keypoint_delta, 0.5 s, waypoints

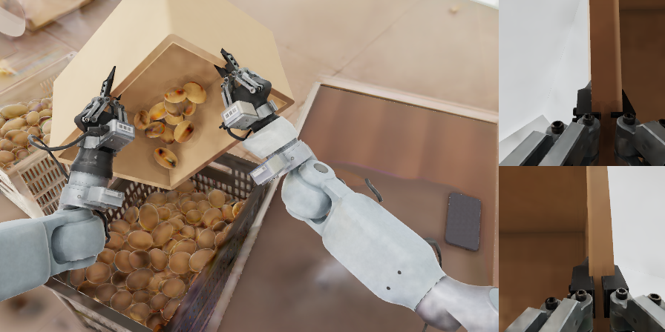R -59 455 671, -55 -57 61, 69 -72 -5, 6. L -232 494 659, 18 -52 84, 69 67 27, 5. Camera 926, 0 75 66, 100 0 0

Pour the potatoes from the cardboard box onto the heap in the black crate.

R505545439519456475512467466 L503546472517452461523461459
